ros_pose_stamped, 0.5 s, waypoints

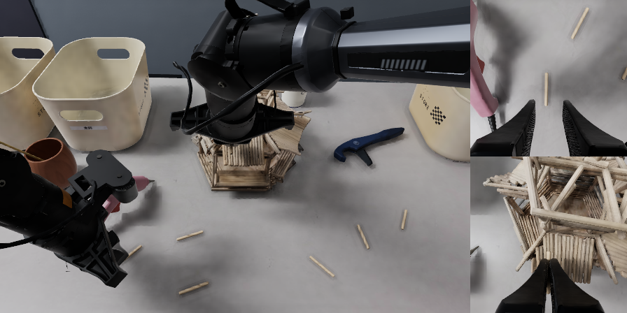R 349 6 138, 49 3 -87, 5 -100 -1, 3. L 201 173 51, 23 -21 -95, -68 -74 0, 27. Camera -18 -2 463, 71 0 -71, 2 -100 1
right_pose: {position: {x: 0.3486, y: 0.0064, z: 0.1376}, orientation: {x: -0.967, y: -0.021, z: -0.253, w: 0.011}}
right_gripper: {position: 0.0029}
left_pose: {position: {x: 0.2014, y: 0.1731, z: 0.0511}, orientation: {x: 0.920, y: -0.358, z: 0.149, w: 0.058}}
left_gripper: {position: 0.0267}

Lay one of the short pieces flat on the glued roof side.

right_pose: {position: {x: 0.3578, y: 0.0069, z: 0.1193}, orientation: {x: -0.967, y: -0.021, z: -0.254, w: 0.008}}
right_gripper: {position: 0.0000}
left_pose: {position: {x: 0.2015, y: 0.1730, z: 0.0513}, orientation: {x: 0.920, y: -0.358, z: 0.150, w: 0.058}}
left_gripper: {position: 0.0258}
